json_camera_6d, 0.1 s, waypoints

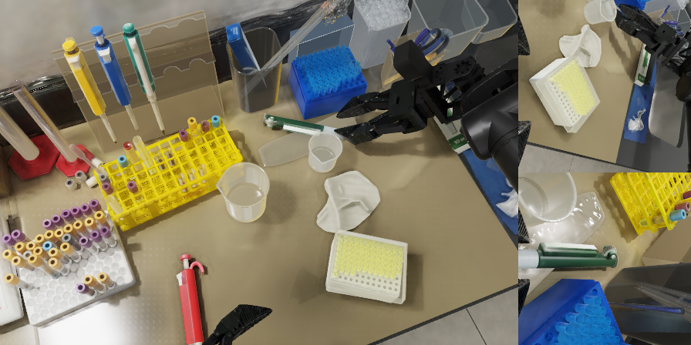R 158 -94 922, -75 17 64, 21 -86 47, 34. L 35 202 604, 60 -28 75, 69 65 -31, 60. Camera 832, 0 -43 -90
{"right": {"position": [0.158, -0.094, 0.922], "rotation": [-0.631, -0.489, -0.602, 0.213, -0.856, 0.472], "gripper": 0.034}, "left": {"position": [0.035, 0.202, 0.604], "rotation": [0.401, -0.709, -0.580, 0.695, 0.648, -0.312], "gripper": 0.060}}

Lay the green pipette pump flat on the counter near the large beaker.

{"right": {"position": [0.152, -0.089, 0.936], "rotation": [-0.632, -0.490, -0.600, 0.215, -0.855, 0.472], "gripper": 0.034}, "left": {"position": [0.035, 0.202, 0.604], "rotation": [0.403, -0.708, -0.580, 0.695, 0.649, -0.310], "gripper": 0.060}}
